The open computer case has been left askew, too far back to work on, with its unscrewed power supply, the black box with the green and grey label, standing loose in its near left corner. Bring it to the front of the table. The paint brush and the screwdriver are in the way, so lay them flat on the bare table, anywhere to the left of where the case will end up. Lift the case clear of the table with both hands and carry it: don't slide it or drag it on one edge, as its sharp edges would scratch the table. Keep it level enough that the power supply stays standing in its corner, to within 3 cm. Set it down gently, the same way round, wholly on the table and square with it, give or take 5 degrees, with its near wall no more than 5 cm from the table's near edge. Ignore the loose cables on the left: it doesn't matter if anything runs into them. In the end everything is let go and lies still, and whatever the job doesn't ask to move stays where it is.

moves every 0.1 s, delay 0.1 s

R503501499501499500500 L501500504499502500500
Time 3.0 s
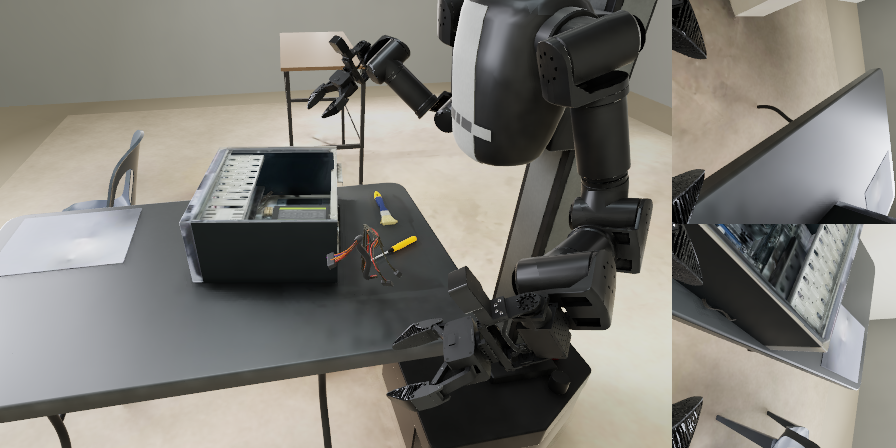C534 R482625588431559459449500586093e588616568 L521655367419557517520499598092e627615423

R506503499501497499500 L502501507499505499500
R509504498501496499500e517495515 L503501512499508498494e516492485
R509505499501496499500e521493519 L504501513498509498494e520489482
R511507500502496498500 L507504515497509498495
R510506499502496499500 L505502515497508498500
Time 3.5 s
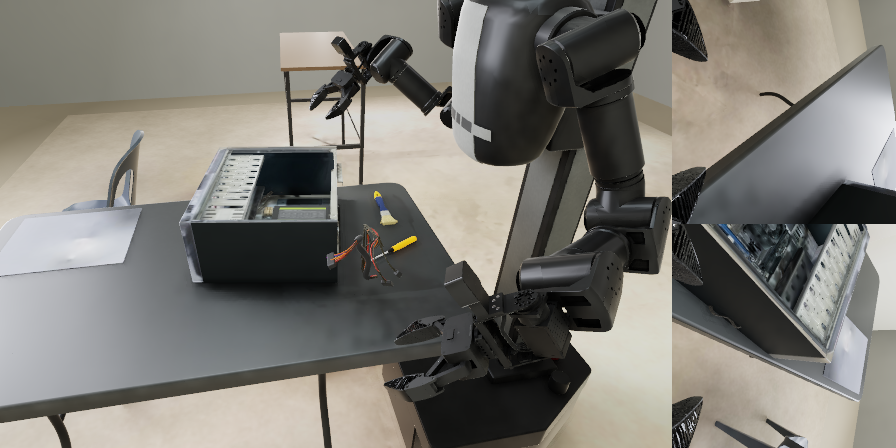C534 R485626587433560456445499583093e593614572 L522655372422558524531501595088e631612418

R510506498502496499500e517493514 L504501515498509498494e512491486
R511506499502496499500e520490519 L503500515498510498495e512490483
R513507499502495498500 L505503514497510498500
R512507499502495498500 L505503516498509498500
R507505500501497499500e513491513 L504502510499505498500
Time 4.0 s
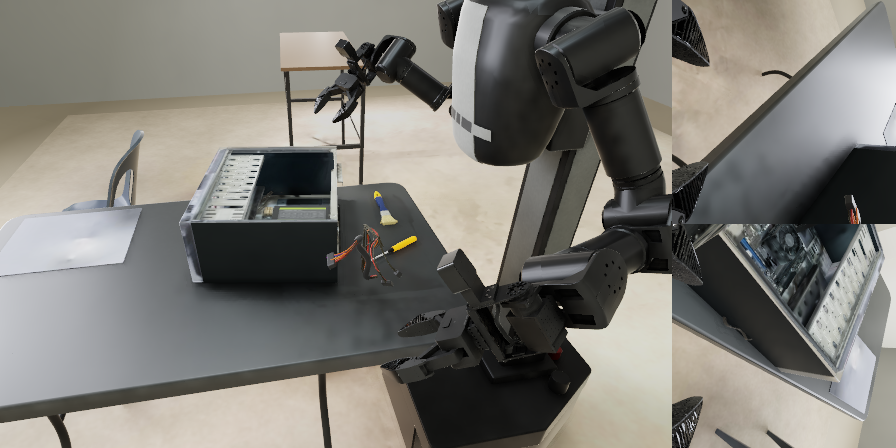C534 R490628585438562453438498578093e601611578 L524655379429562534545504589082e636609413

R507504500501497499500e515490515 L503501510498506499495
R512507500502496498500 L504501513498509499495e506493489
R512507498502496499500 L505502515498510498500e505492487
R512506498502496499500 L505503514498509498500
R508504499501497499500e511490512 L503502510499506499500
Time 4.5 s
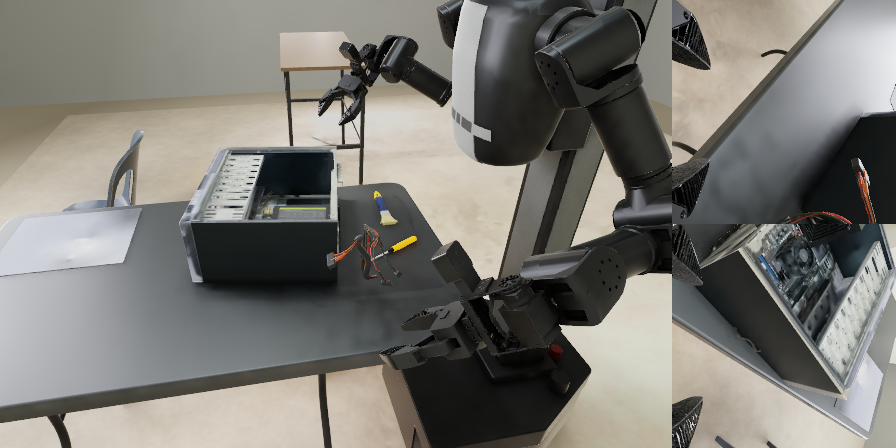C534 R494630584442564450433496574093e606608582 L525656385435564541557506582077e638606409

R507504499501497499500e511489514 L504502510498506498495
R511507499502495498500 L505502513498508498495
R512508498502495498500 L504501516498510498500
R511507498502495498500 L504501515498510498500
R511506497502494499500 L504501515497510498494
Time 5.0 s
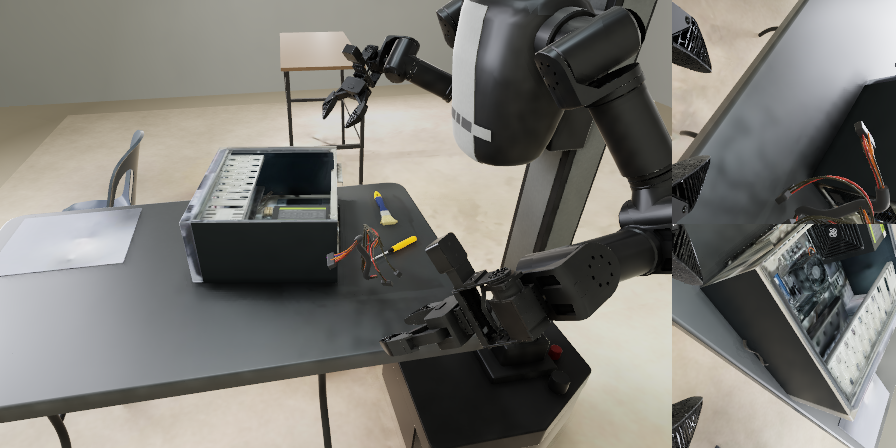C534 R499632583447567448427495568093e610604586 L527657391443568547568506573073e638604406

R512507497502494499500e510490510 L504501515497510498494
R512507497502495498500e511488511 L504501515498510498495
R512507499502495498500 L504501514498510499500
R511507497502494499500 L504501514497510499495
R512507497502494498500 L504502514497510498495
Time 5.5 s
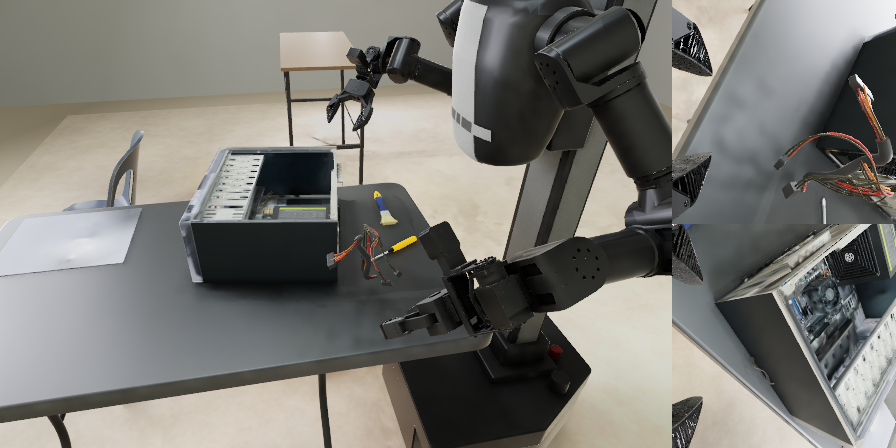C534 R504635581453569445420494560093e614600589 L529657399454571553580507560066e637602401

R512507496502494498500 L504501516498510498500
R511507497502495499500 L503500514498509499500
R511507497502495498500e507490508 L503501514498510499494
R512507496502494498500e506489510 L503501514497511498495
R512507496503493498500 L503501514497510498500
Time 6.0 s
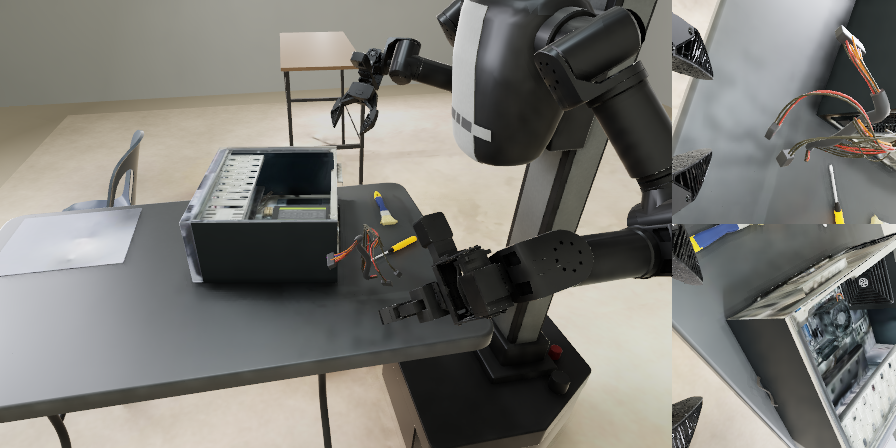C534 R509638579461572443414494551093e617598592 L531658406466575557589507545060e635601397

R510507497502494498500 L503500513498509499500
R510506497502494499500 L503500514498510498494
R511507496502494499500 L503501514497510498494
R512508495503494498500 L503500515497511499500
R510506496502495498500e503489510 L503500513498509499500
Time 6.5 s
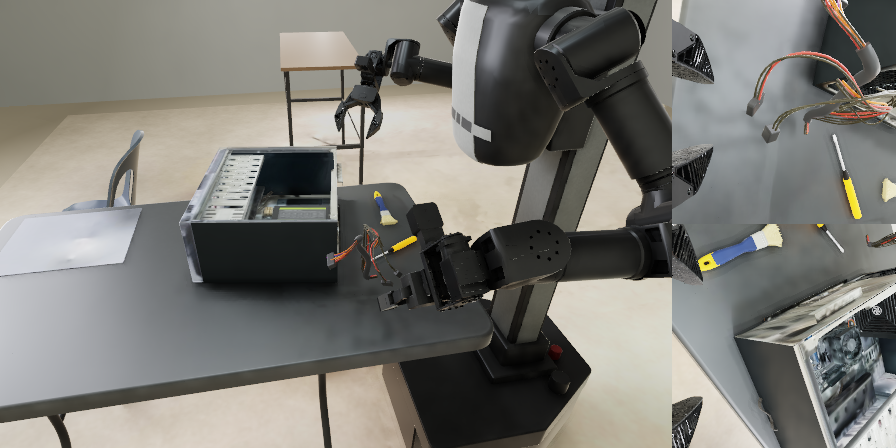C534 R514641577468575442409494541093e618595594 L533658412478578558596505529053e632599393

R509505495502494499500e503489511 L503500512498509498495
R511507496503493499500 L503501514498511498495e489492485
R511508495503493498500 L503501515497512498500e488490483
R509506496502495498500 L503501510498509499500
R509505495501496499495 L503501512498509499494
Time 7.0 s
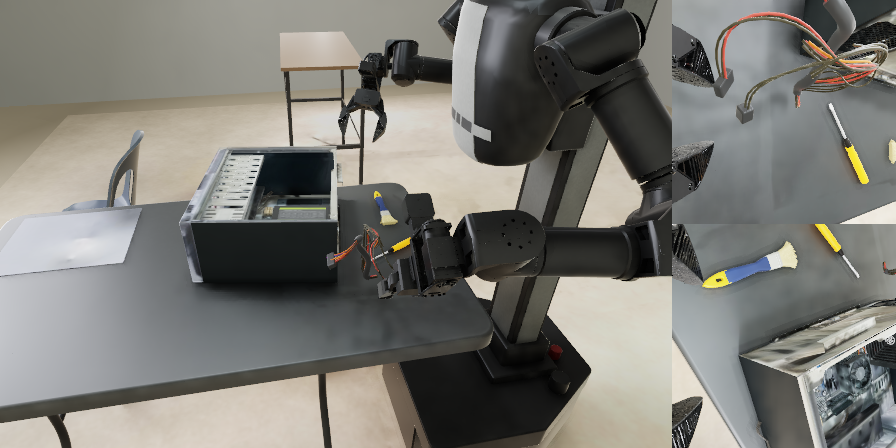C534 R519643575476578442405494531093e619591598 L535658419491581558599503511048e627596388

R510506494501496499495 L504501513497510498495
R511507492501496499500e505492504 L503500515497512498500e484492487
R509506494501497499500e504492505 L502500511498509499500e487490487
R508505495501498499492 L502501510498506500500
R507504494501498499493 L503501514499505500500
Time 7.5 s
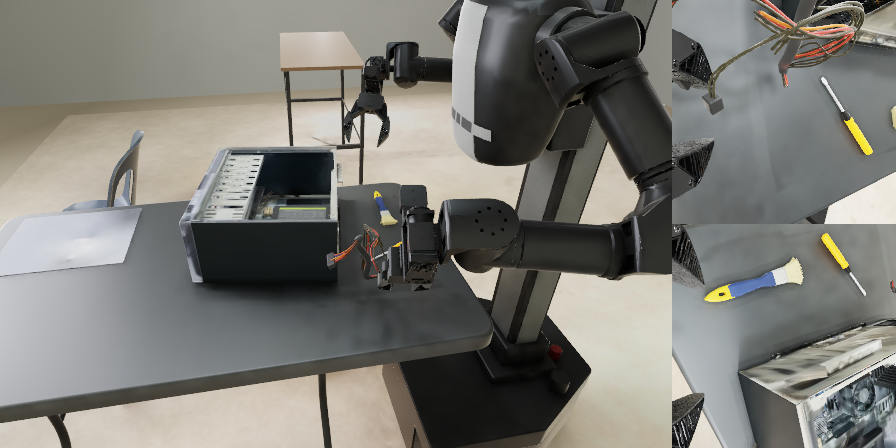C534 R523646572480579442403495525088e621588599 L536659424502584555600501495043e621594383

R507505493501497500494 L503500516499505500500
R507505493 L503500515499505501500e494496495
R507505494501498499500 L503500516499506501500e494495494
R507505493501497499500 L504501514498506500500
R507505493 L503501515498506501500
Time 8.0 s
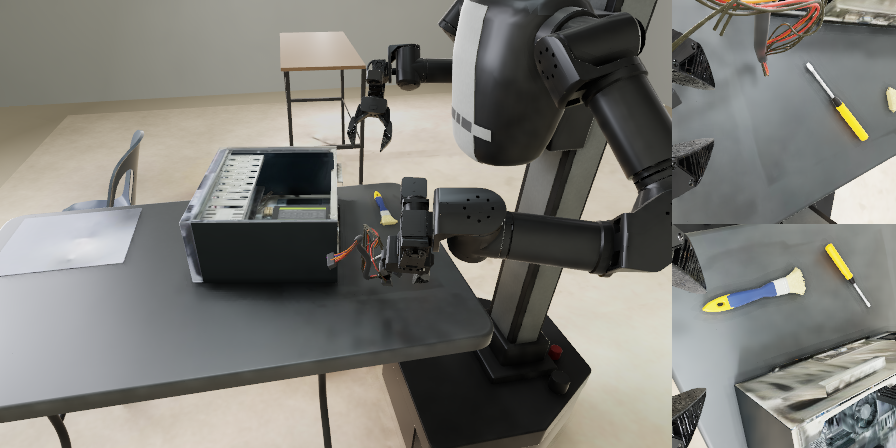C534 R526648569483580443402495521081e622588599 L538659431506585552599501486043e619593382

R505503496 L502500510499503501500
R505503496500498500492 L502500511499503500500
R505504494501497500492 L503501513499504500500e493498497
R506505493501498499493 L503500517499506501500e492498497
R505504492501498499500 L503501514498506501500
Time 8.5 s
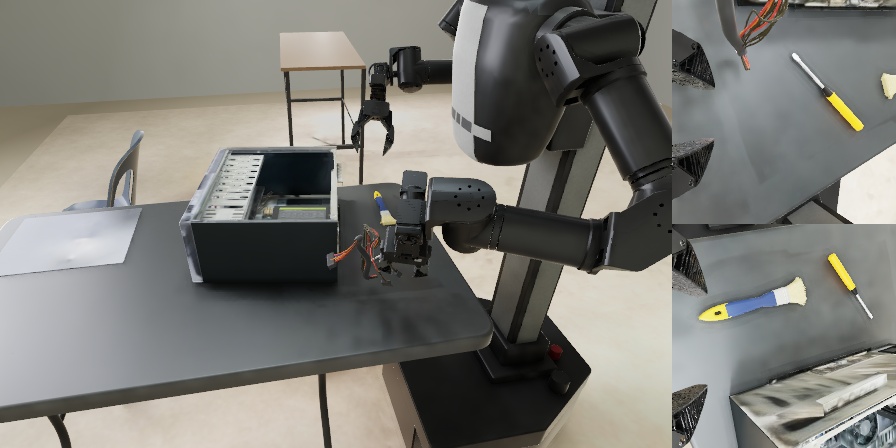C534 R529650566486581443402495518075e623587598 L539660438509586550598502479043e616594382

R505505493501498499500 L503500515498506501500
R506505493501497500500 L503500516499505501500
R506505493 L503500517499505501500
R504503494501498500500 L502500512499504501500
R504503494501498499494 L502500512499504501500e492498497
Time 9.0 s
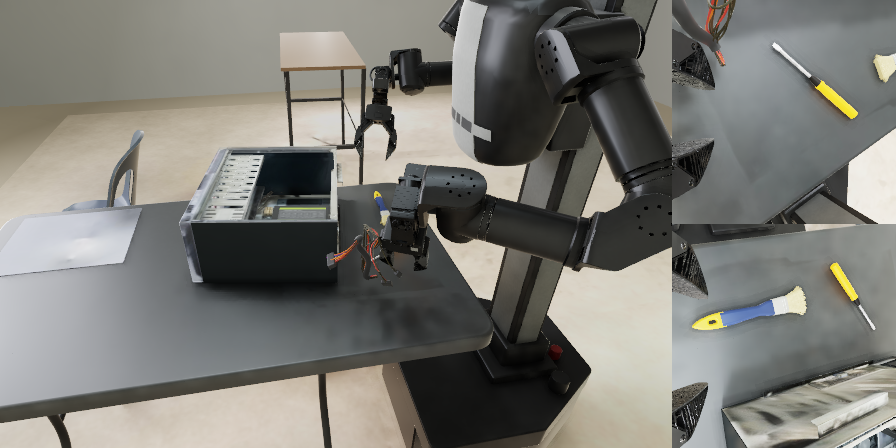C534 R531652563488582444401495514073e624587598 L540660444512588546595503470043e613595383

R504503493501498499494 L502501513499505501500e490498497
R504504492501497499495 L503500515499506501500
R504504491 L502500515498506501500
R503504492500498500500 L502500515498506501500
R504504492500497500494 L502500516499506501500
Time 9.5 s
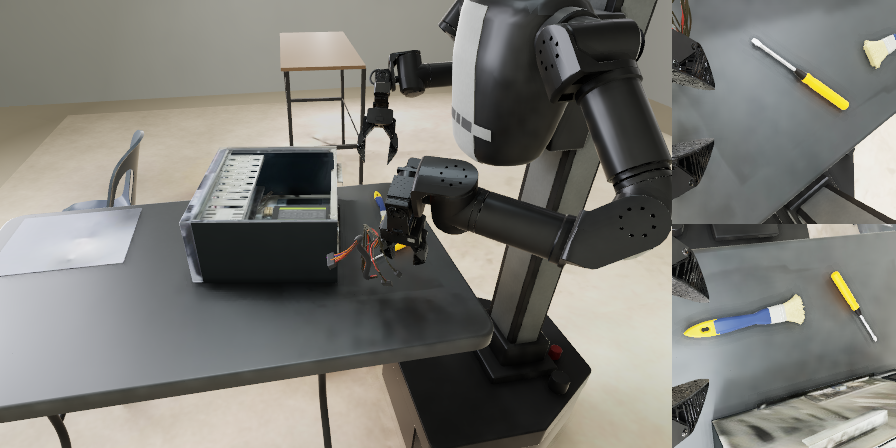C534 R533654559492583444401497510067e623587599 L541661450514590542592503462043e609596384

R504504492501497500494 L503501516499506501500e488501501
R503504492501498500500 L503500517499506501500e487500500
R503504491501498499500 L502500515498506501500
R503504492501498499500 L502500514498506501500
R503503491501497500494 L502500516499506501500
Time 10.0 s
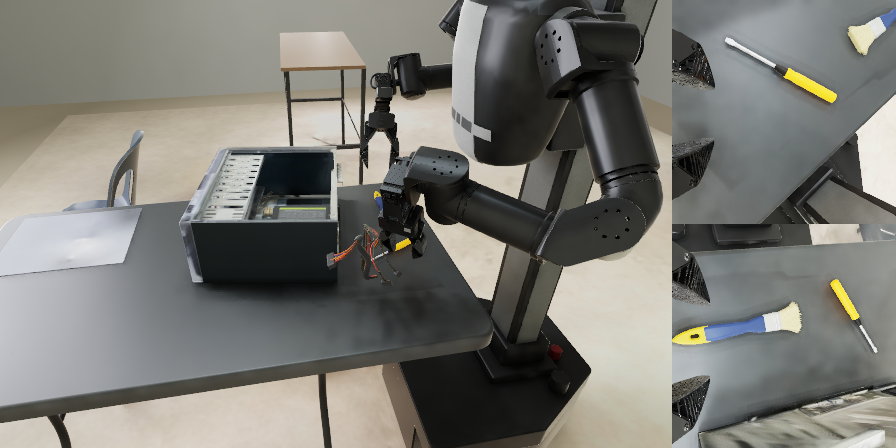C534 R535656555495584445400497506062e623587599 L543661457517591537588503452043e603598385

R503504491501497500494 L502501516498507501500
R503504491 L502501516498507501500e484500502
R502503491501498500500 L502501516499506501500e483498501
R502503492501497499500 L502501513498506501500
R502503491501497500494 L502501515498506501500
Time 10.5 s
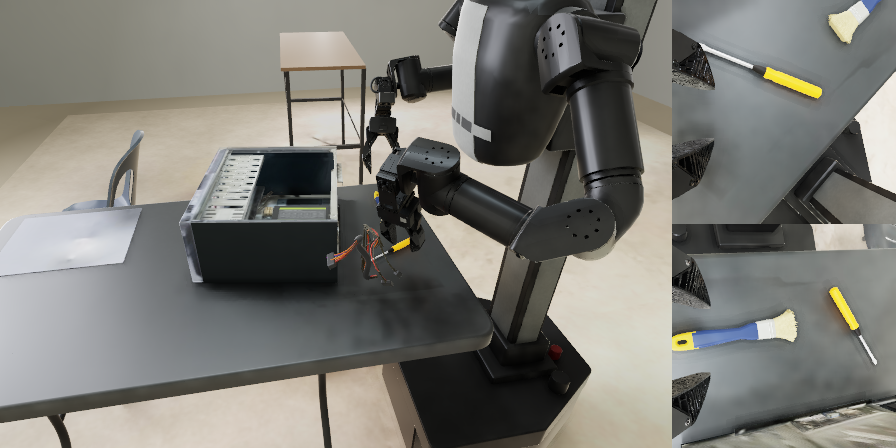C534 R536658551497584446400498501057e622587600 L543662465519593532582503443043e597599388

R503504492501497500494 L502500516498506501500
R504504491 L502501515498507501500e483500504
R503504491501498499500 L502501515499507501500e481497503
R503503491501497499500 L502501513498506501500
R502502492500497500494 L502502514498505501500
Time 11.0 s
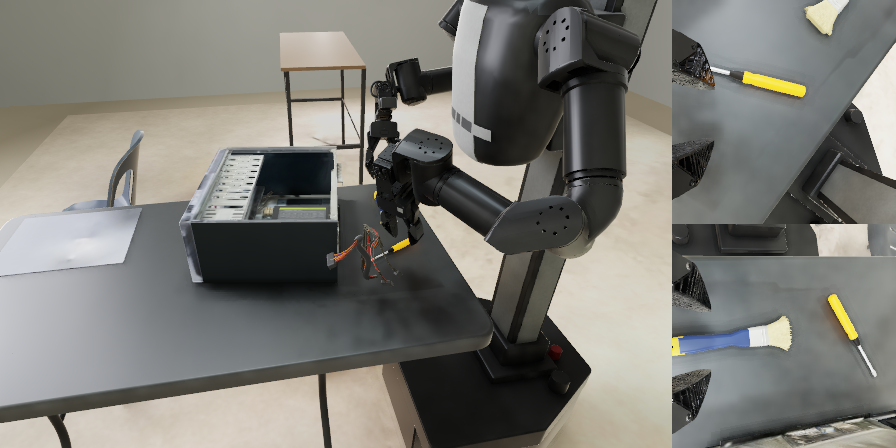C534 R538660547500585448400499497051e620588600 L544662472520594527575503434043e590600391

R502503493500498500494 L502501514499505501500
R502503493501498500500 L502501512499505501500e483497503
R502503494 L501501510498505501500e481494501
R502502494500498500500 L501501508498505501500
R501502495 L501501508499504500500
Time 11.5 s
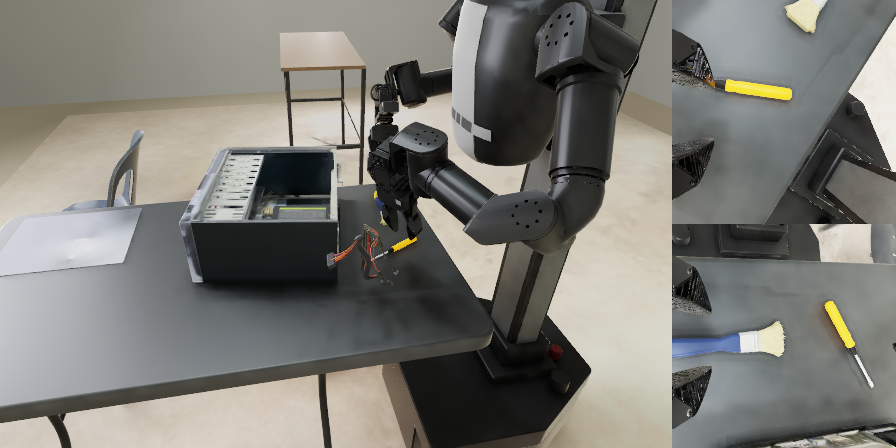C534 R539661543503586449400499493046e618588600 L545662478521595522569502428043e583600394

R501502496501499500500 L501501507499503500500
R501502497 L500501505e487494500
R500501497500499500500 L501501506499502500500e485492499
R500501498 L500500504498503501500
R500501498 L501500506499503501500
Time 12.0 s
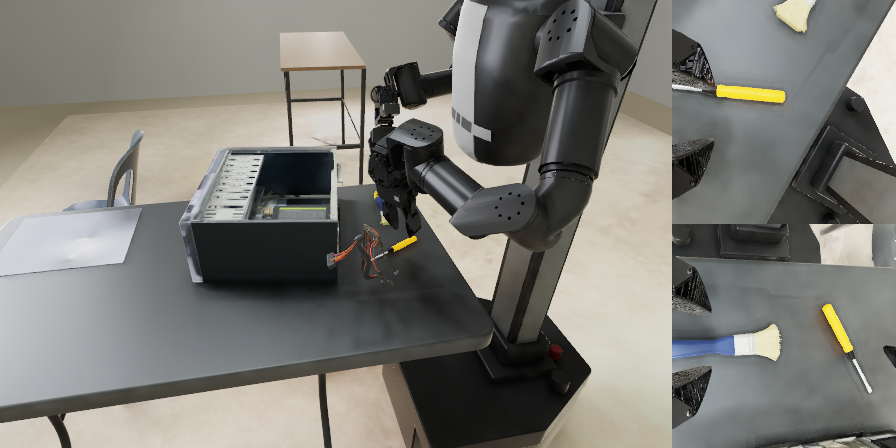C534 R540662542504586449400499492046e618589601 L545663481521596520566501425043e578599395

R501501498501499500500 L501501505
R500501498 L501501504499502500500e489494500
R500501497 L501501504499503500500e486492500
R501501498 L499500504499503501500
R501501498500499500500 L501501505
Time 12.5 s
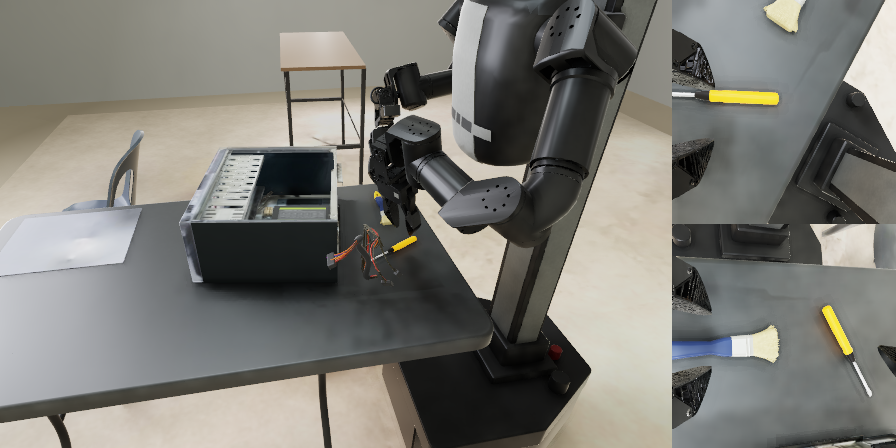C534 R540663541504586450400500491046e617589601 L546663483521596518562501422043e574597396

R500501498 L501501505499502500500
R500501498 L500501504e488494502
L500500504e487491500
R501501498500499500500 L499500502499502501500
R501502498 L501500504499503501500
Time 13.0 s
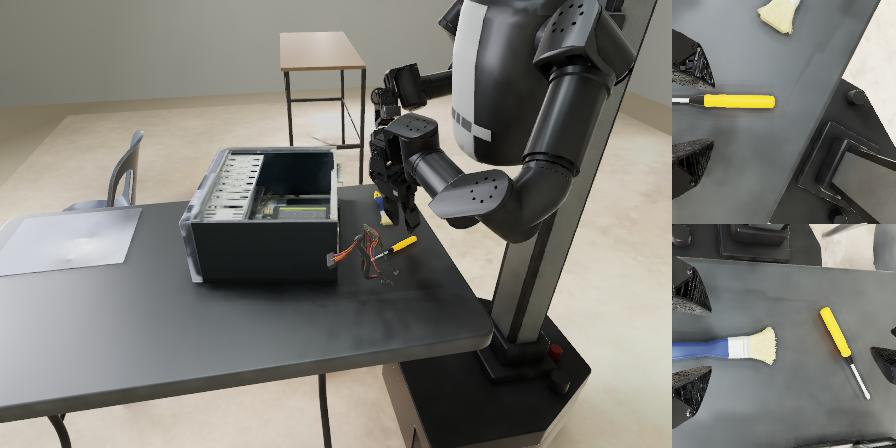C534 R541663540505586450401500490046e617590601 L546663485521596516560500420043e570596398

R500502499 L501500504
hold
Le496496498
Le496495498
hold
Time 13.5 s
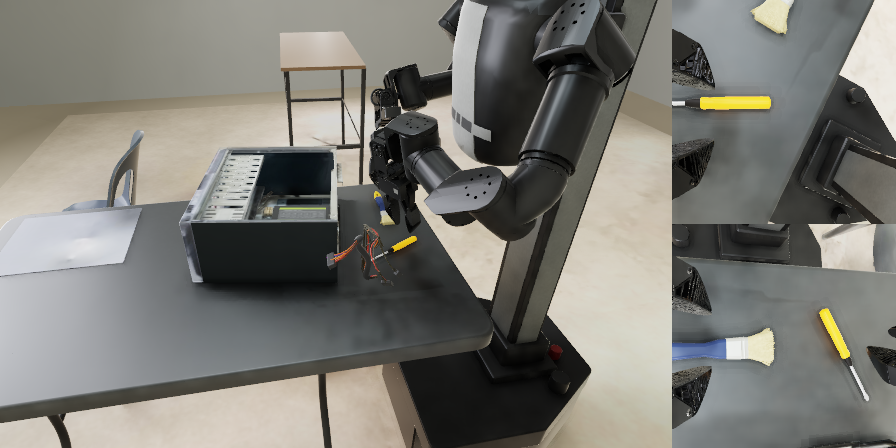C534 R541663539505586450401500489046e616590601 L546663486521597515559500419043e568595398

hold
hold
hold
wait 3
R499505499 L500506502
R498511499 L500511504
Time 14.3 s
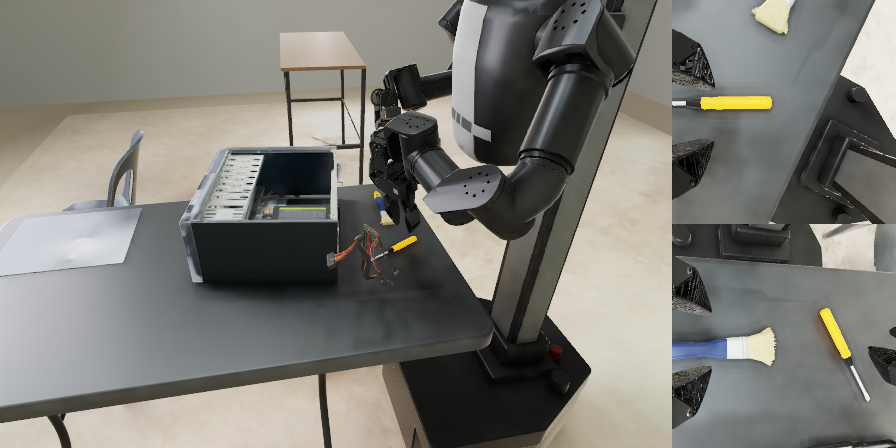C534 R541664539505586450401500489046e616590601 L546663487521597515559500419043e568595399

R498514500500499499500 L501515505500499500500
R498514500 L502515505
R497513499 L503515504
R498511499 L501512504500499499500
R498510500 L501513504e497500504
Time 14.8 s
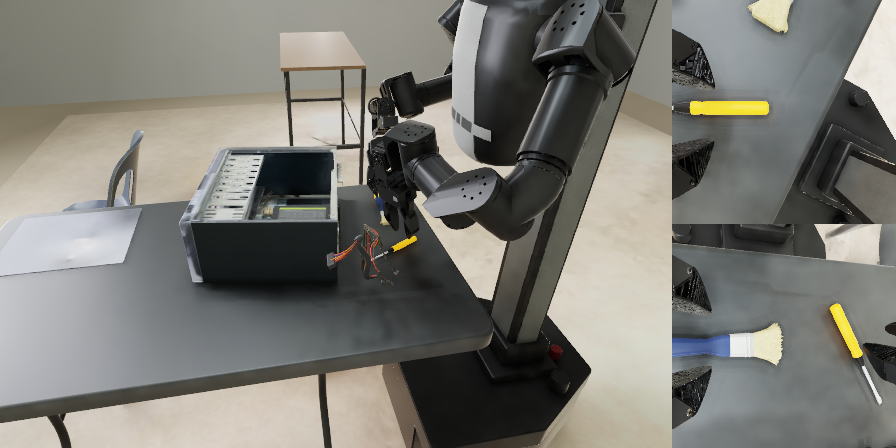C534 R539670539506586450401500488046e613592600 L547670489521597516560500420043e568597401

R498512500 L501514504e497501504
R498513499501499500500 L501515503499499500500
R498511499 L501513503
R498510499 L502512503
R499511500 L501512502
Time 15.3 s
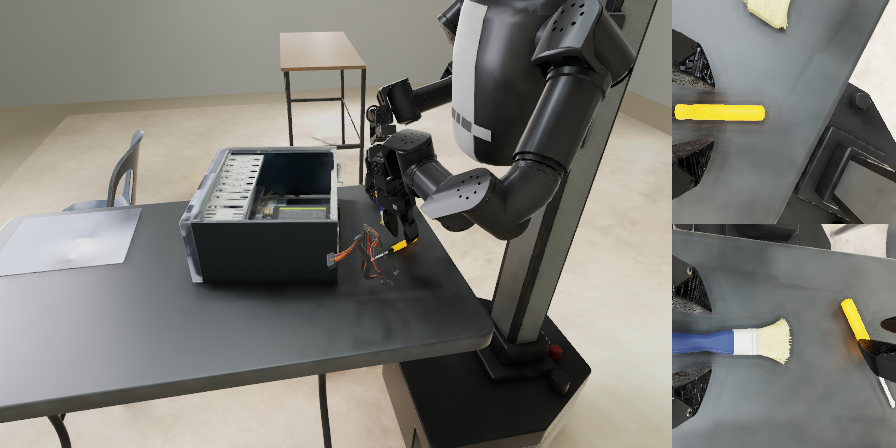C534 R538676539506587451401500487046e611594600 L547676491521597516561500421043e568598403

R500507500 L501508501
R500504500 L501506500
R500504500 L500506501
R501503500499500500460 L500505501500500500460
R500501499499500500460 L500502500500500500460
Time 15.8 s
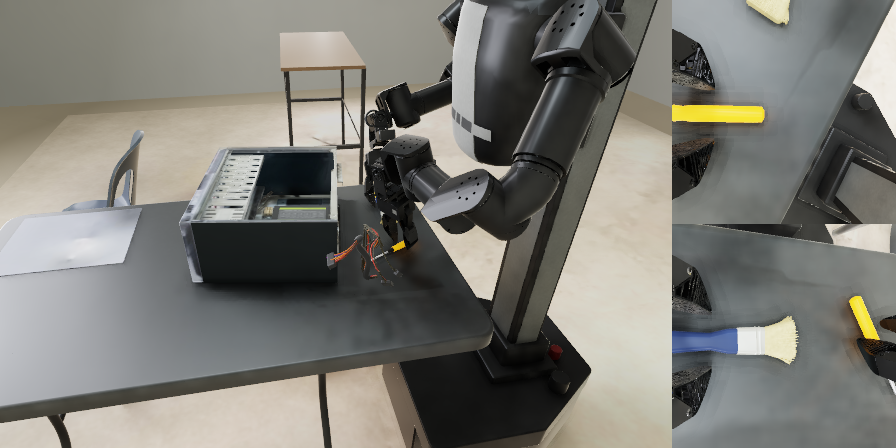C534 R538679539507587450401500487041e610594599 L547680491521597516561500421038e568599404

R500500500500501500464 L500501500500500500467
R500500500500501500481 L501500500500500500486
R500500500500500500481 L500500500500500500486
R500500500500500500481 L500501500500500500486
R500493500 L500493500
R500486500 L500486500
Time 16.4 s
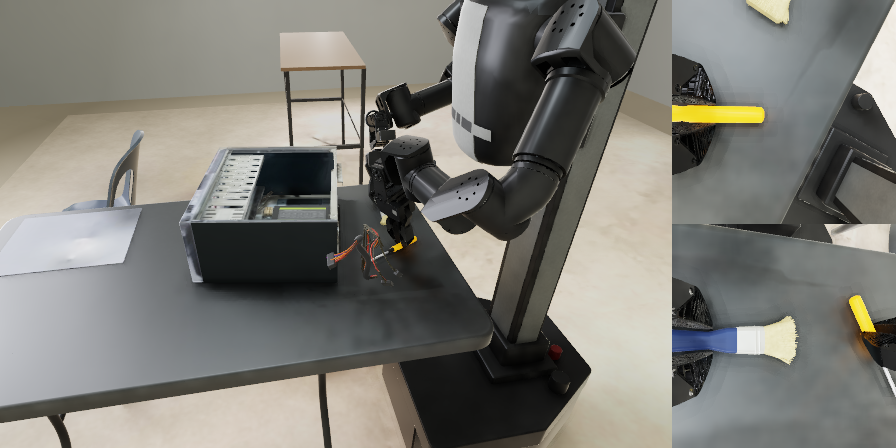C534 R538679539506586450401500487020e610594599 L547680491521597516561500421015e568599404

R500478500 L499478501
R501475500 L498475501
R500484500 L499483501
R500495500 L499494500
hold
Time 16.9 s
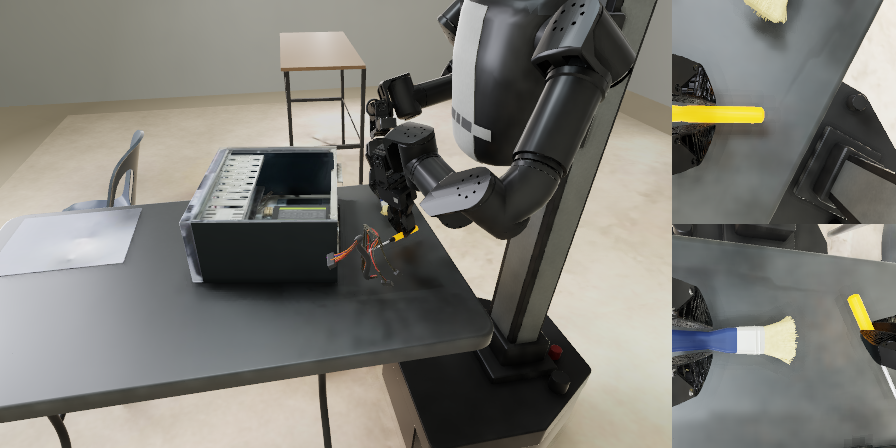C534 R538671539506586450401499487020e612593600 L547671491521597516561500421015e567597402

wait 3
R502500494500499500490 L499499494500501500490
R503499488500497500490 L498498488
R502498489 L498499491
R501499490500498500490 L498499492500502501490
R501499488500497500490 L499499489501503501490
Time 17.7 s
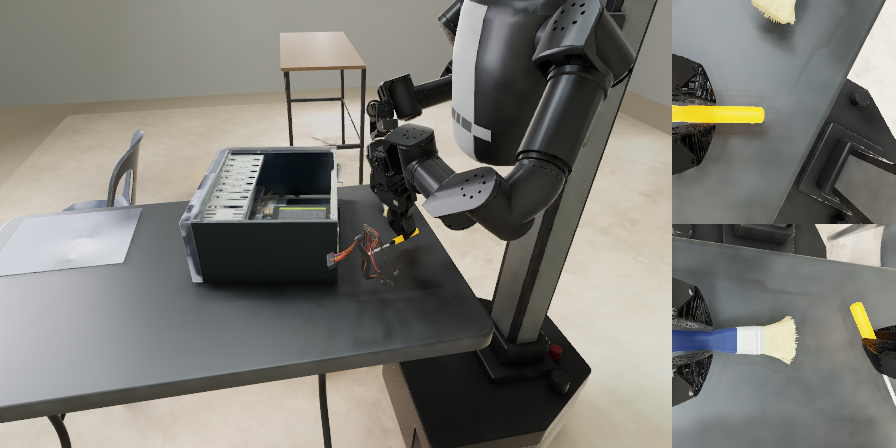C534 R539671536508587450401500485020e611593600 L547671487521597515560499420015e568596399

R502498483500496500490 L498499485500502500490
R502498484500496500490 L497499485500502500490
R503498483499496501490 L497498486
R502499484500497501490 L497499485500502500490
R502499484500497500490 L498499486
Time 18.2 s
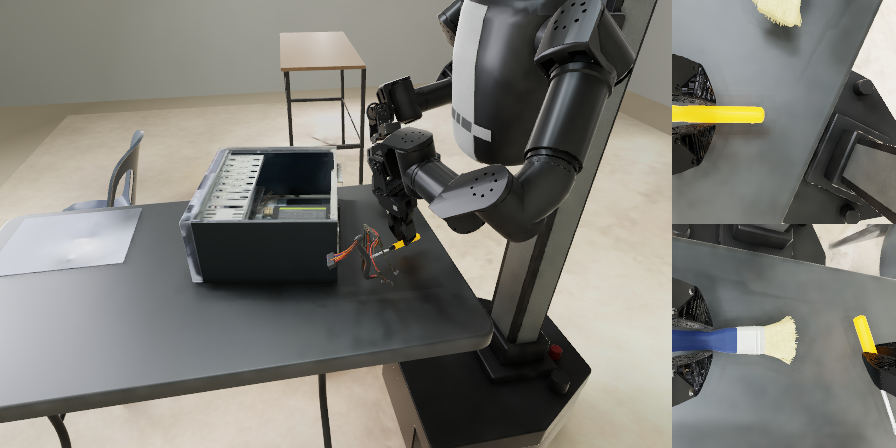C534 R540671529511587451402500479020e608596599 L547671480522596515557500418015e570593394

R501498488 L497500491
R501498488499497500490 L498500490500501501490
R502499486499497500490 L498499489500503501490
R502499484500497501490 L497499486
R502499484500497501490 L497499486500502500490
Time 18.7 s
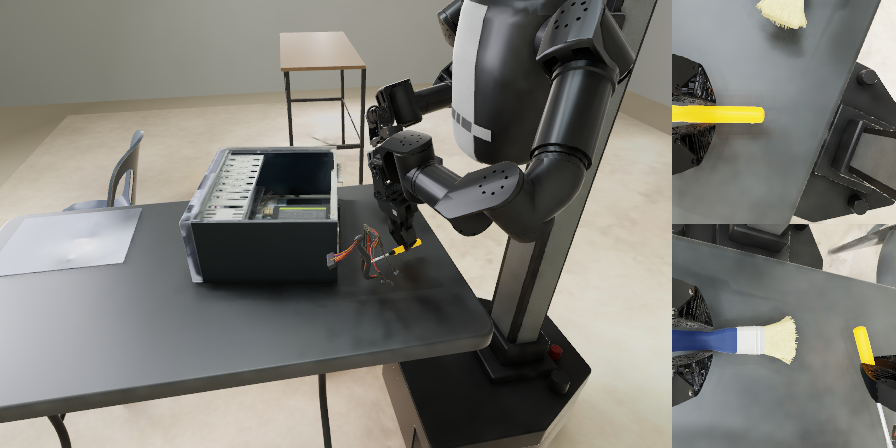C534 R541670523513587452403500474020e605598597 L546671474522597514554500416015e571590390

R503498482499496500490 L497499485
R502498483499496500490 L496499485500502500490
R502498484500496500490 L497500485
R501499489 L497500489
R501499488499498500490 L497500489500502500490
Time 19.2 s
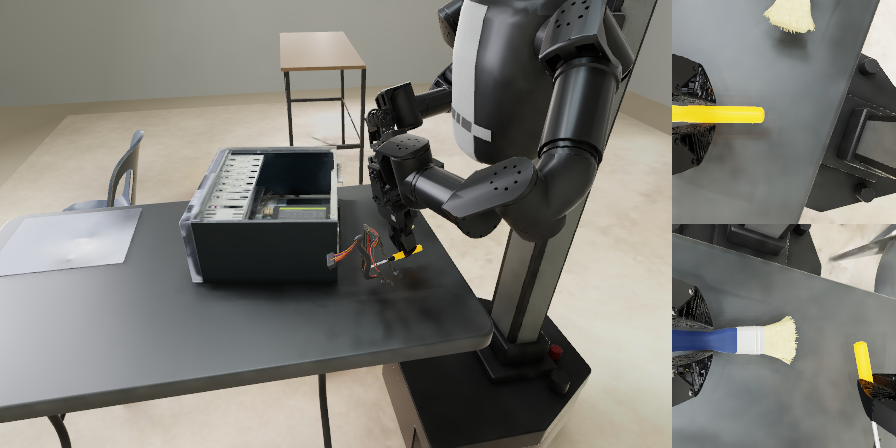C534 R543670516516587453405500468020e602602594 L545670467523596513551500414015e573587386

R502500486499497500490 L496500488
R503500484500496500490 L495500485500502501490
R502499484500496500490 L496500485
R502499484500496500490 L496500485500502500490
R502500485500497501490 L495500485500502500490
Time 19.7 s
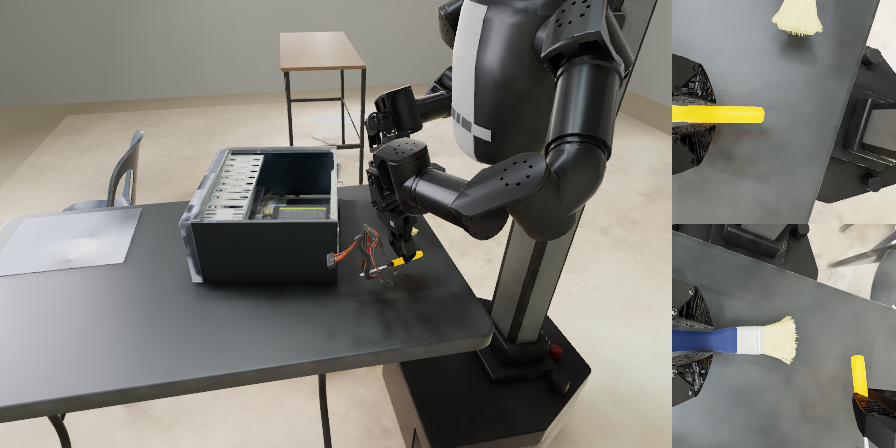C534 R544670509519587454407501463020e599604591 L544670461523596512547500412015e574584383

R503499484499497501490 L495500485500502500490
R502499488 L496500489
R501500489500497500490 L495501489500501501490
R502501487500496500490e486504497 L495501488500502501490
R502500484500496500490e485504496 L494501485499502500490
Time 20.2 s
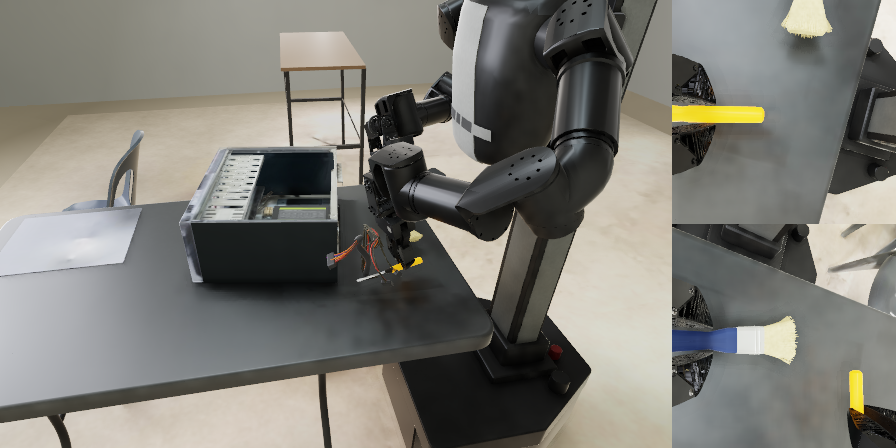C534 R545670503521587454409500458020e596607588 L543670455524596512544500410015e575581380

R502500485500496500490 L494500486500503500490
R502499484500496500490 L494500486
R502500484500496500490 L494501485500502500490
R502500484499496500490 L494501485500502500490
R502500489 L495501490
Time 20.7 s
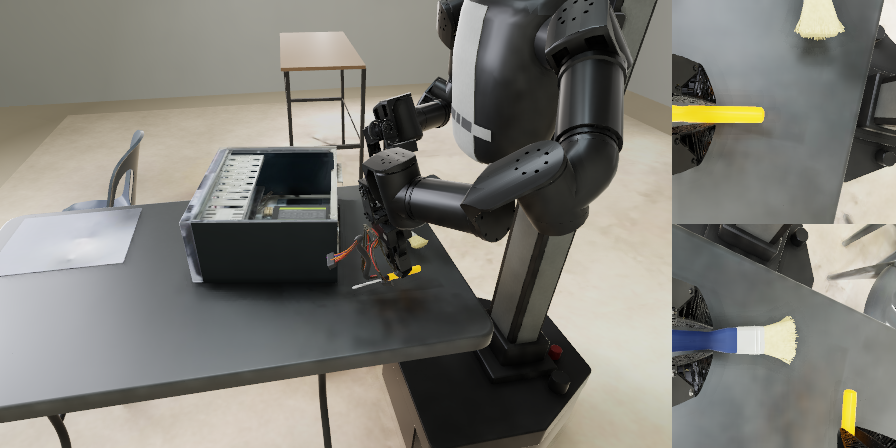C534 R546670495524587456412500452020e591610584 L540670448524596510539500408015e575579379

R502500489500498500490e488501498 L494501490499501500490
R502500486500497500490e486502497 L493501489500503500490
R501500484500496501490 L492501487e501501500
R502500484 L492502487500502500490e501502500
R503500484500497500490 L493502487500502500490
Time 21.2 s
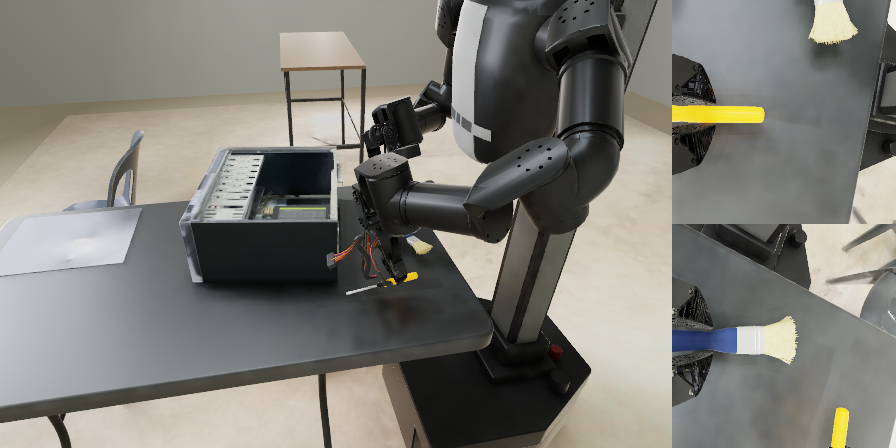C534 R547670489526587457414500448020e586611582 L537670442525596510536500407015e575578378

R503500485500497500490 L492502487500502501490
R502500485500497501490e487502493 L491501487500502501490
R502500489e487500498 L493501490
R501500489500498500490 L492502492499502500490
R501501487500497500490 L491502492
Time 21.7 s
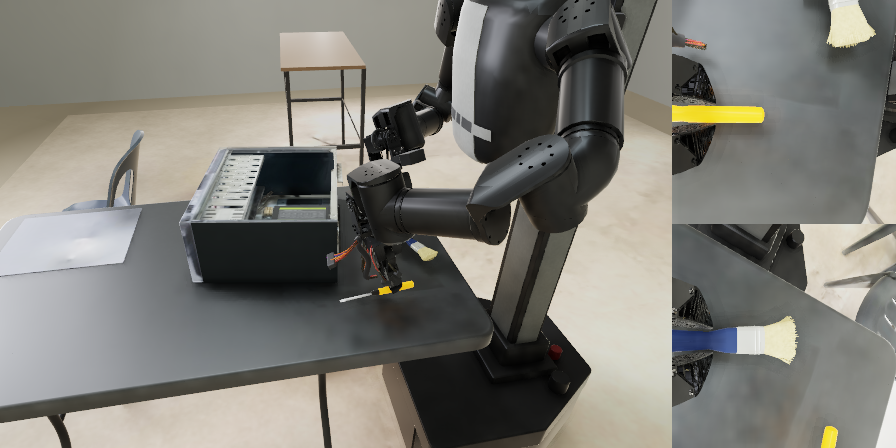C534 R549670483528587458417500445020e582613577 L534671437525597508532500405015e574577378

R502501484499497500490 L489503490500503500490
R502501484500497500490 L489503489
R502500485 L489503490500503500490
R502500484500498501490e488501492 L489503490500503500490
R503501485499497500490e486500493 L489504490500503500490
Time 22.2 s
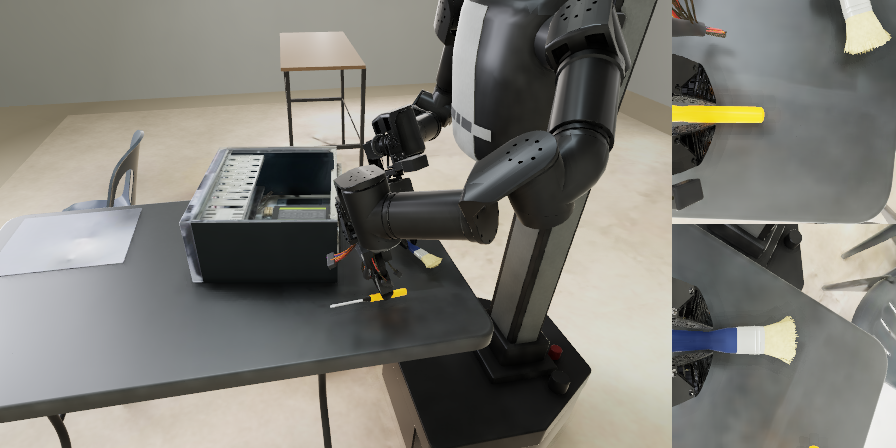C534 R550671476530587460419501442020e578614572 L529672432525596507527500404015e570577380

R501500490 L492503492
R500501489500498501490 L492503493500502500490
R502501486500497501490 L491503493500503500490
R503501484500497500490 L489503491499502500490
R502501485500497500490e486500490 L489503491500503500490
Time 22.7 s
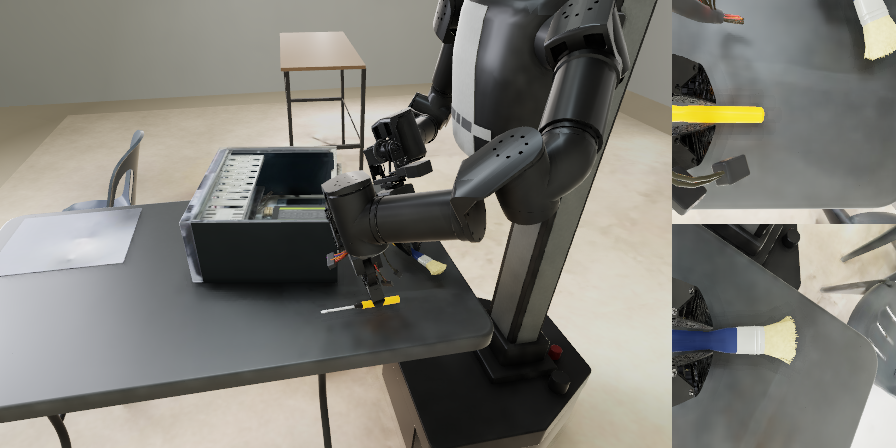C534 R551671470531586461421500438020e574615568 L525673428526596506522500403015e566576383

R502501484e484499491 L489504491500503501490
R501501485500497501490 L488504490499503501490
R502501484500497501490 L489503491500503500490
R502501489 L492502494
R502501489500497500490 L494503495
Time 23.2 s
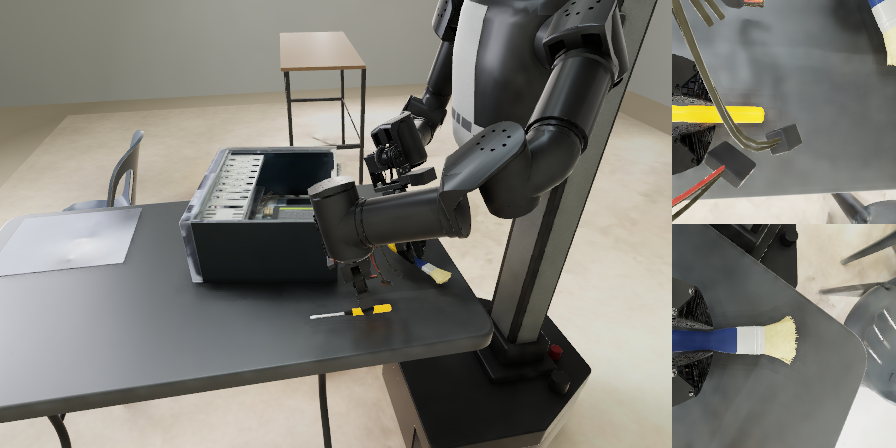C534 R552672462533587462424500435020e569615562 L520675423525597505517500401015e562576387

R501502487500497500490e485498491 L496504497
R502501484499497500490e483497490 L496503497500501500490
R501501485500497501490 L496503496
R501501485500497501490 L496503496499501500490
R502501485500497501490 L496504496
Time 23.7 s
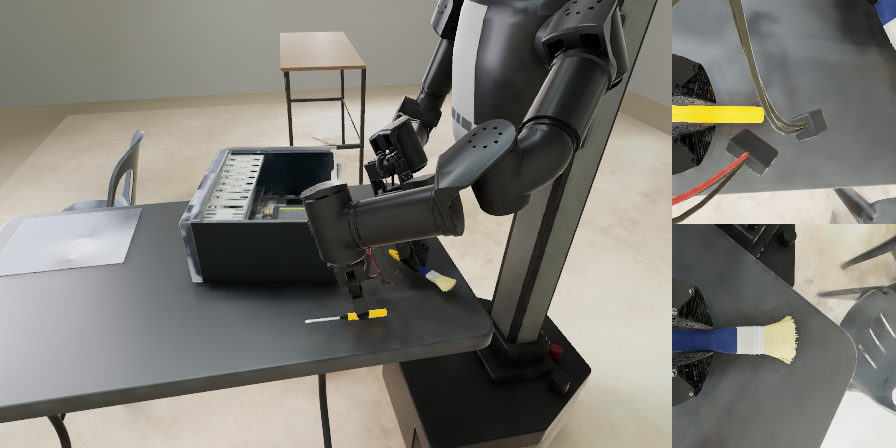C534 R553673456535586463427500432020e564614557 L517676421525597504516500401015e560576389

R502502485500497500490 L496504497500501500490
R501501489e488496492 L497502498
R501501489500498500490e486495493 L498502499
R500503488500497501490 L500503500
R502502485500497501490 L500504500
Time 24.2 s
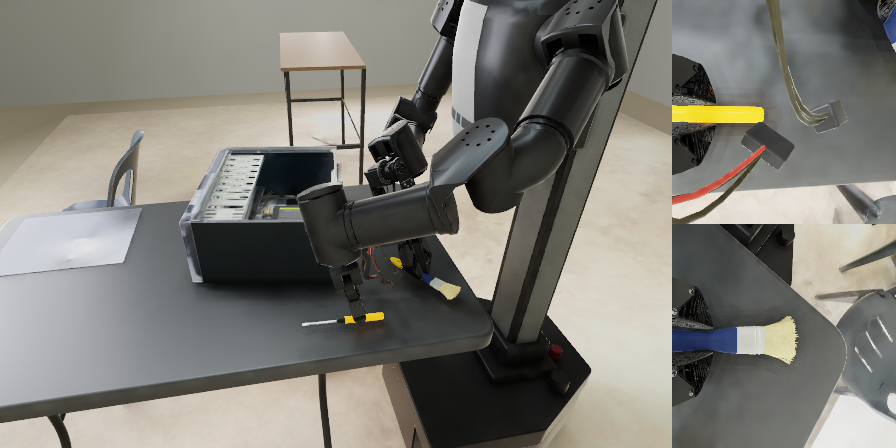C534 R554674450536586465430501429020e560613552 L516677420525597504515500401015e558576391

R502502486500497501490 L501504500
R501501487500497501490 L501504500
R501501488500497500490e488495490 L501504500
R501501489e487494491 L501504500
R499501491500498501490 L502503500
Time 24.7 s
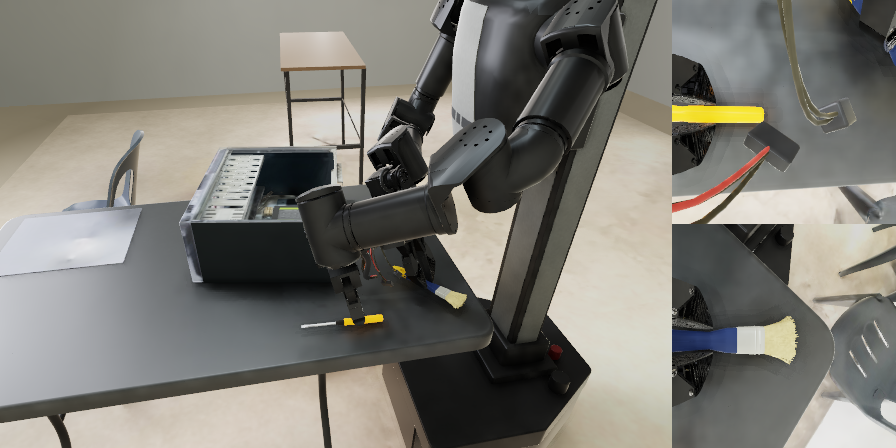C534 R556675444538586467433501426020e557612546 L515679420525597504515500401015e557577391

R500501491 L502503500
R501500493 L501502500
R501501494499498501490 L501502501500501499527
R500502494e490495496 L501501501500501499527
R500502493e488494495 L500501500500500500524
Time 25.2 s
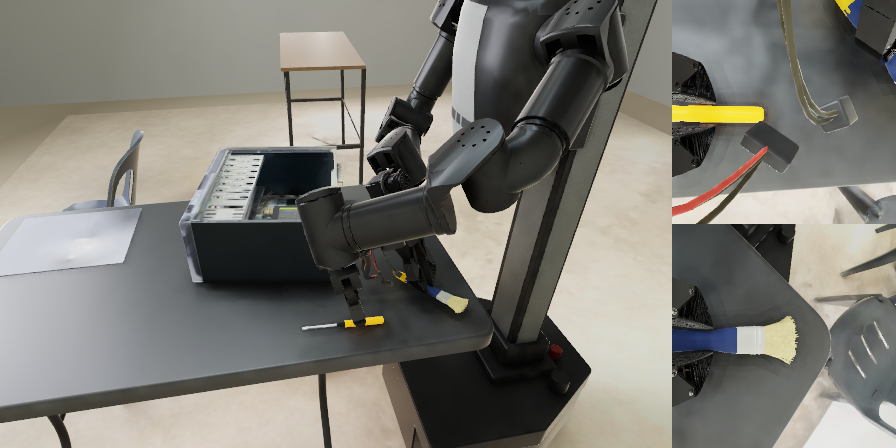C534 R556675440539586467435500424020e555611543 L516680420526597504515500401024e557577392

R498502495 L500501499500500500510
R500502495501499501490
R501501495
R500502496
R500504497e493496498
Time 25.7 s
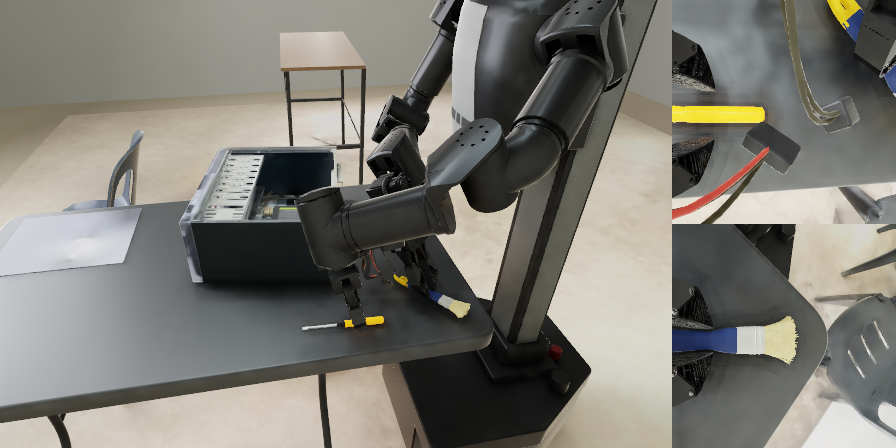C534 R556676438538587468436500423020e552609540 L516680420526597504515500401041e557577392

R500504496e491495498
R498504498
R499504499
R500503498
R501504498
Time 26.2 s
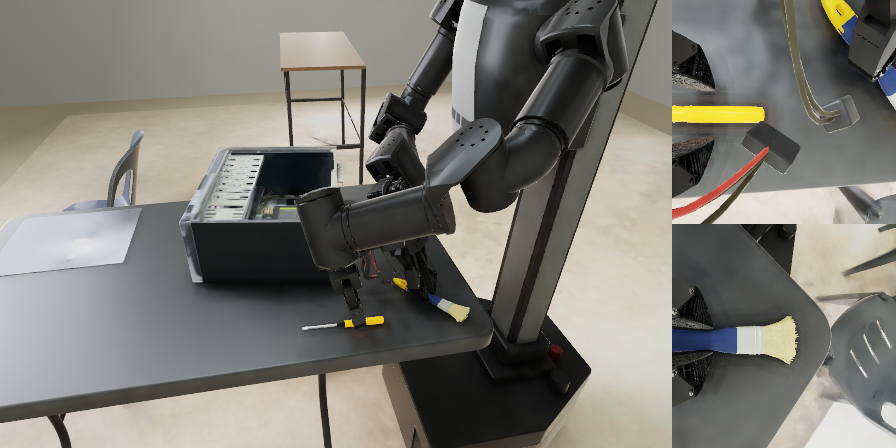C534 R556678437538587468436500423020e550608539 L516680420526596504515500401041e557577392

R500504499
R501502499499499500522e494497500
R501501499499499500522e494497500
R498500500500499501519
R499500499500500500509
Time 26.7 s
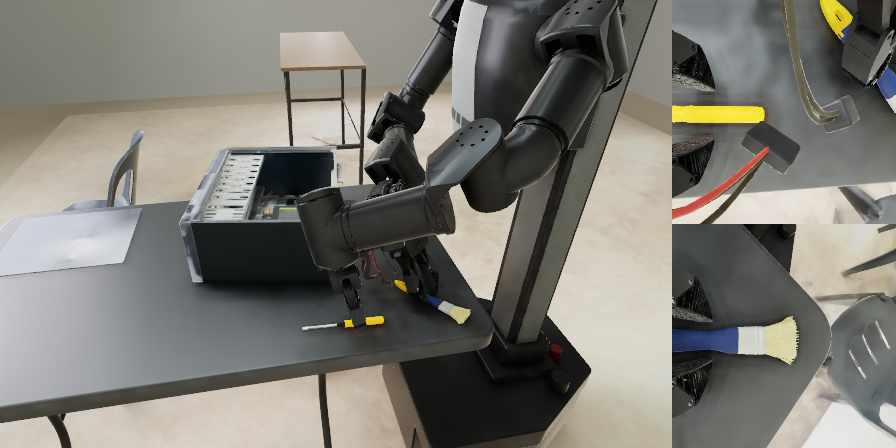C534 R557679437539586468436500423036e549607539 L516680420526596504515500401041e557577392

hold
hold
hold
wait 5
R498495504500501500500 L498498501500501501500
R496491507500502500500 L495496501499503502500
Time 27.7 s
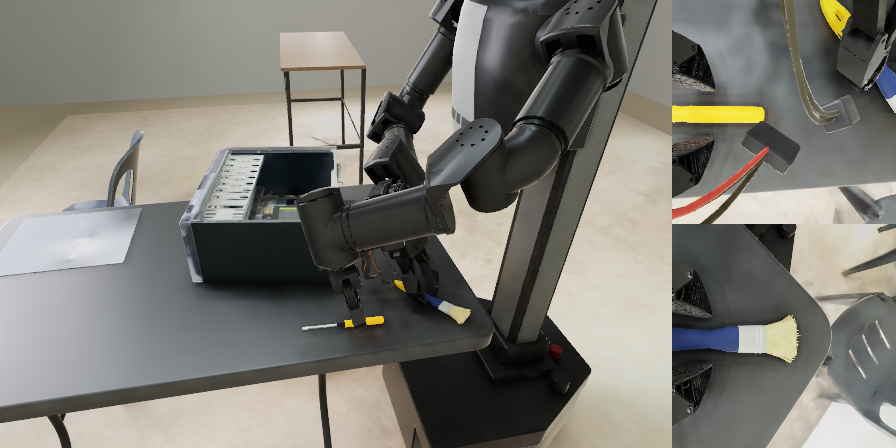C534 R556679437539586468436500423041e549607540 L516680420526597504514500401041e557577392

R495490508499503500500 L494495502499503502500
R496490509 L492494502500503502500
R496490510500503500500 L492494502500504503500
R495489509500503500500 L490493502500503503500
R496489509499502500500e493497513 L491493503500503502500
